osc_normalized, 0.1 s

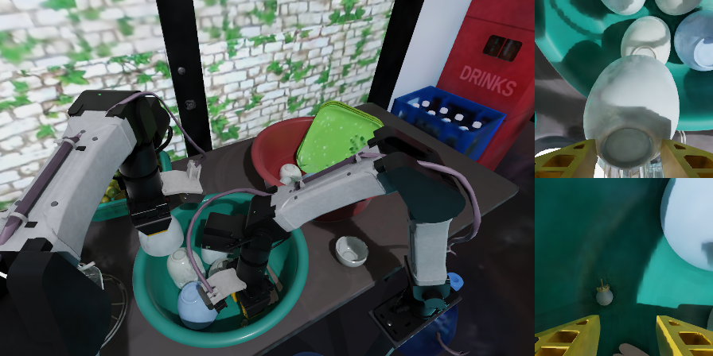R 175 33 46, -14 31 -94, 99 14 -11, 35. L 333 137 224, 11 5 -99, -99 7 -11, 40. Camera -87 117 651, 65 -36 -67, -48 -88 0

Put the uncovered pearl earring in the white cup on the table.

[-0.022, 0.003, 0.003, 0.077, 0.060, 0.092, 0.24, 0.000, 0.000, 0.000, 0.000, 0.000, 0.000, 1.00]
